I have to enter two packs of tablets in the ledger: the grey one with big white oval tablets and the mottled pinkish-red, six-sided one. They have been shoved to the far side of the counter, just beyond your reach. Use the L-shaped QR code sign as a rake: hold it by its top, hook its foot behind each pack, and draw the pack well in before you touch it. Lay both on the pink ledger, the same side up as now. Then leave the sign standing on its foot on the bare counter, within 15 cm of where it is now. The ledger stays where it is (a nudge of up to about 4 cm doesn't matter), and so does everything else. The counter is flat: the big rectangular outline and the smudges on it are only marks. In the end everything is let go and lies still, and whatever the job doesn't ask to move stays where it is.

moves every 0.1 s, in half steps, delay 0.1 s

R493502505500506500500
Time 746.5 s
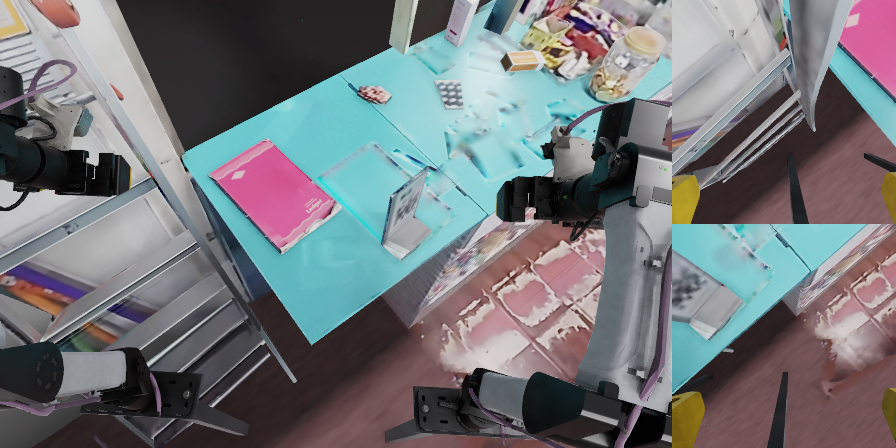C559 R584635340500590543600502496095 L405633348503589546600497498094

R485506511500510500500
R469512524498524502491
R458516538498538502491
R451518549498552500487
R452520556500562500492
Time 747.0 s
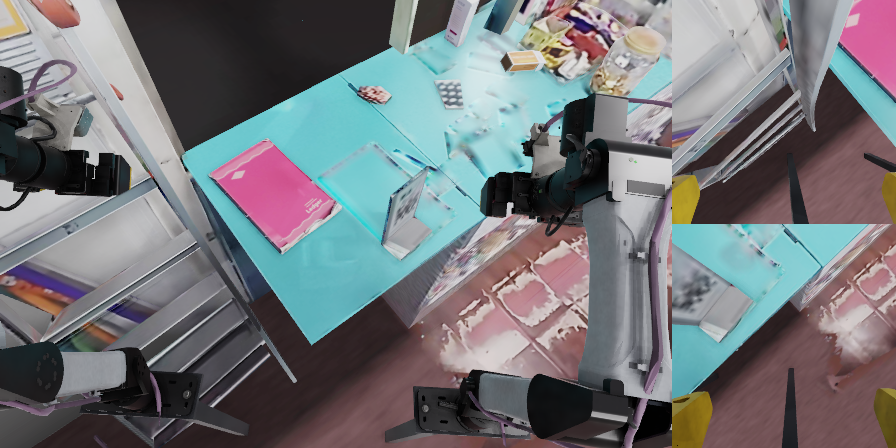C559 R576638342502592540599503490084 L405633348503589546600497498094

R456516558502568498489
R458508559505572497492
R458504559507574497488
R456506555507574497492
R456512546502566498491
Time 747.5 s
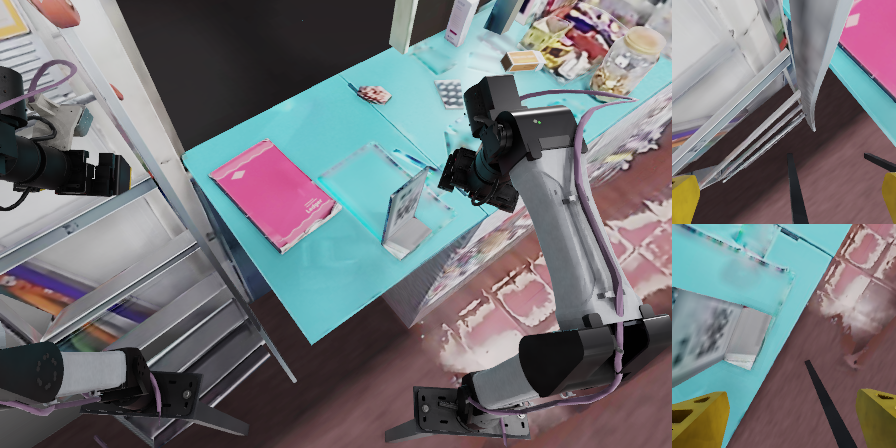C559 R561644354514593533591501459065 L405633348503589546600497498094

R455514544500558498494
R470508529500546498500
R475508524500534498500
R480506518499524496500
R478506520499516496500
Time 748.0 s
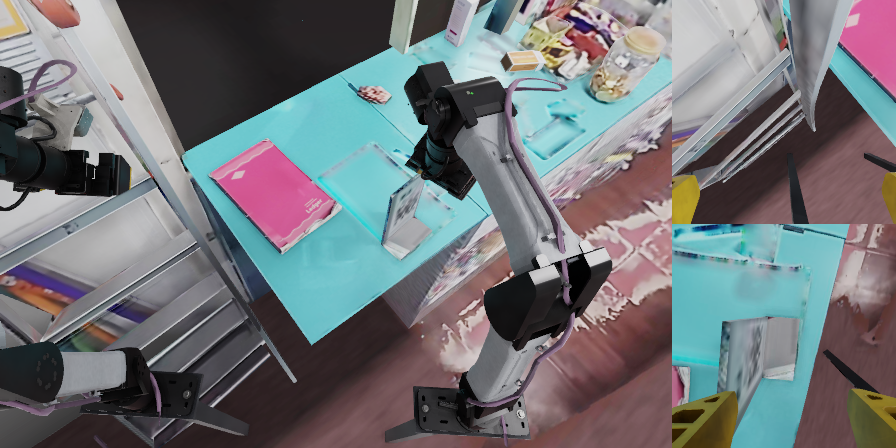C559 R551648363520594527577501437058 L405633348503589546600497498094

R480508518497512495500
R485508511497508495500
R492502509499508496500
R495500505499506496500
R495500507499504496500
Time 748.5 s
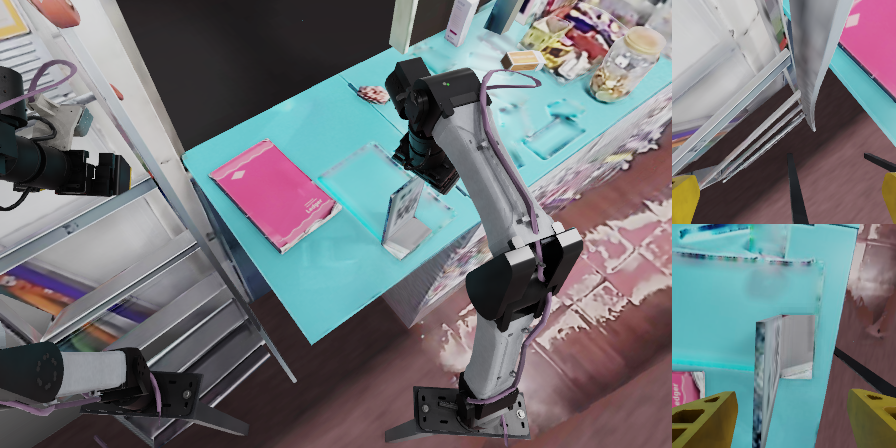C559 R546650367521595525574501433058 L405633348503589546600497498094

R495502507497504495500
R493504507497502495500
R493506507
R495504503
hold
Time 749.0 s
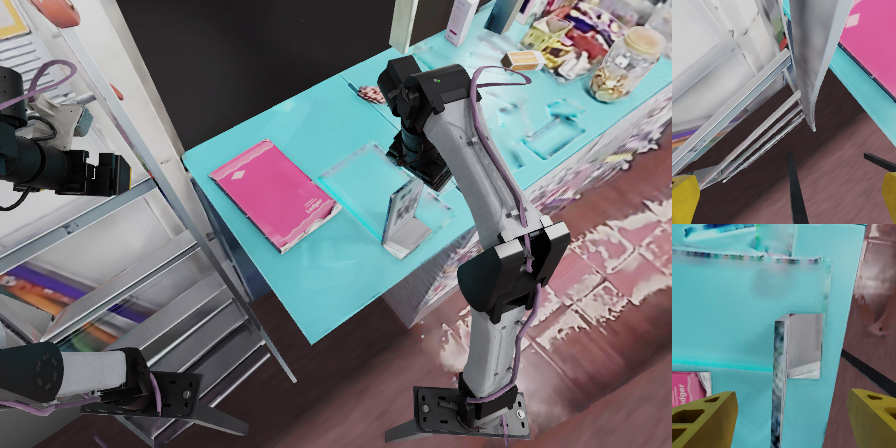C559 R543651369521595524574501433058 L405633348503589546600497498094

hold
R505498497
R504496499
R504498499
R504498499
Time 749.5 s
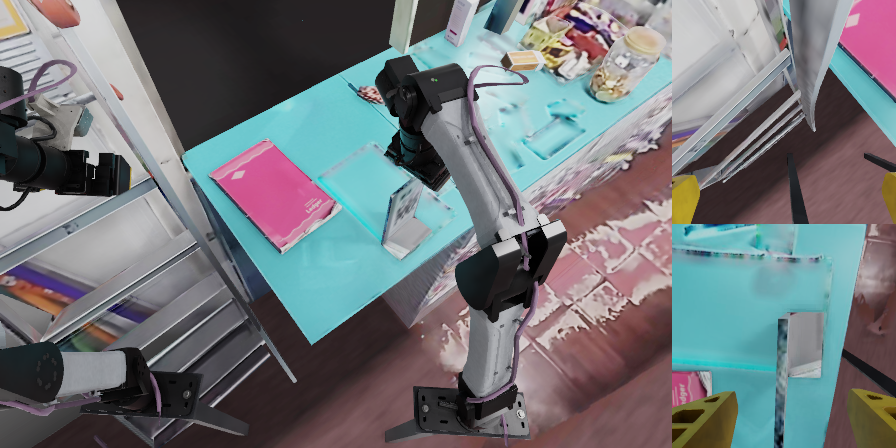C559 R543651369521595524574501432058 L405633348503589546600497498094

R504500499
R504500499
R504500499
R504500499
R504500499
R504500499
R504500499
R504500499
R504500499
R504500501
R504498501
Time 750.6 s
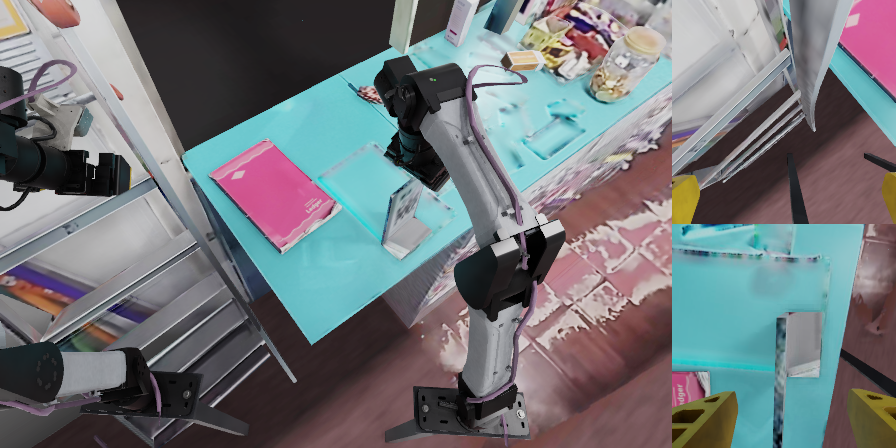C559 R543652368522595523573500432058 L405633348503589546600497498094

R504498503
R504498503
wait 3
R500508502500504500500
R497520504
R491538504500508500490
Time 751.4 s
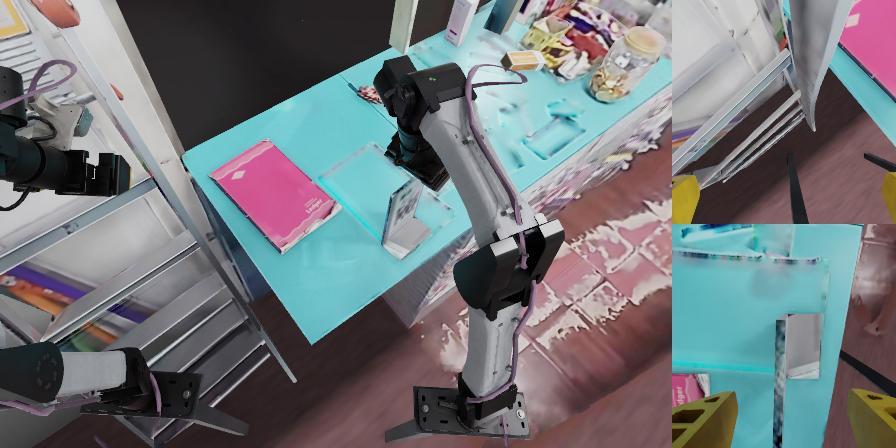C559 R543652369523594523573499432058 L405633348503589546600497498094

R487554505500512500490
R486548507502510500494
R488536510505508503500
R494522511507504504500
R496516507505502503500
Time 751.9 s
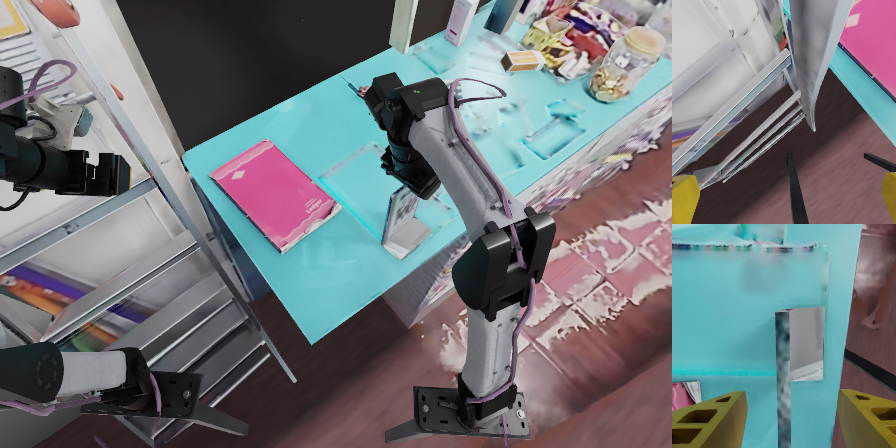C559 R541660369525595519570496428048 L405633348503589546600497498094

R497504505507502504460
R499496504507502504460
R500494502506502501473
R500492498506500501494
R502492498504500501495
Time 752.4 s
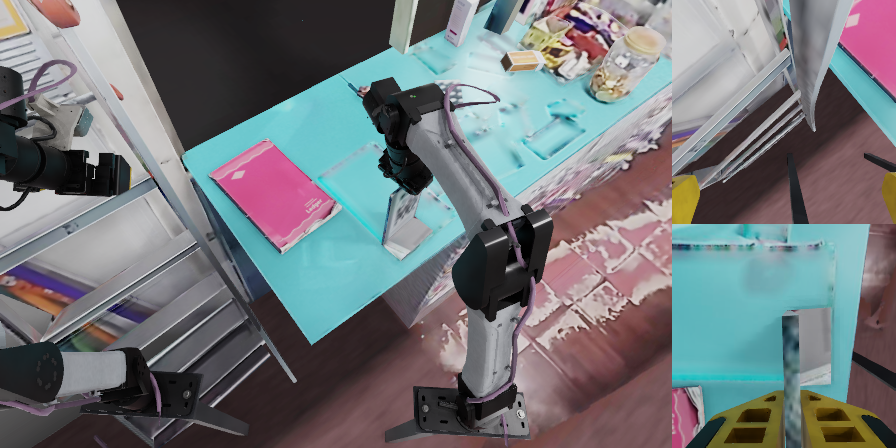C559 R541663370525595520569497428006 L405633348503589546600497498094

R500492498504500501495
R500492498504500501495
R500482498
R500470498
R502444502507500504495
R503426505509502504495
R509426516515506507495
R515434525520508512495
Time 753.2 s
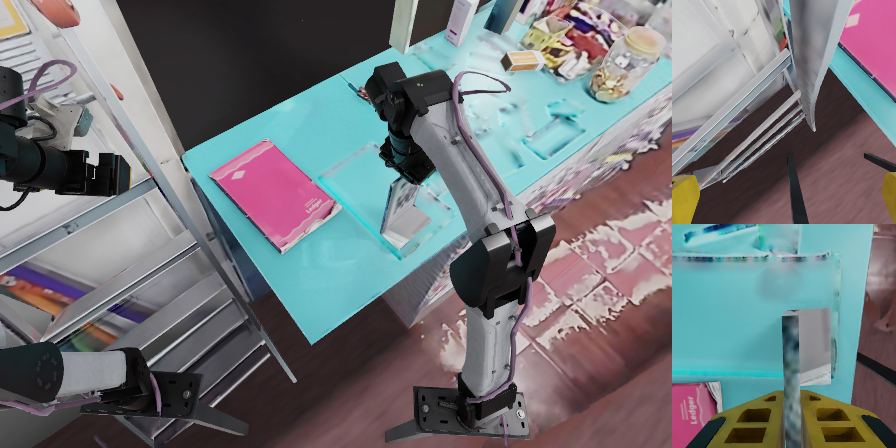C559 R540654372522594526569504428006 L405633348503589546600497498094

R523446537527510518495
R527452550535514521495
R522448562544514527495
R513436568553512533495
R506426573560512536495
